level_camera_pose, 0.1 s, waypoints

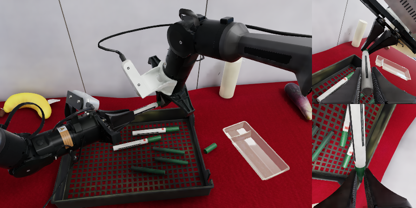R 7 408 444, -21 94 28, -50 -35 80, 9. L -78 399 387, 79 16 59, 60 -36 -71, 13. Camera 570, -2 69 73, 100 3 0
R502602361479594528450465580009 L481600347579516559560464429013

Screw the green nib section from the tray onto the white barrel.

R501602360477594526450465580000 L481600347578515561561500421000
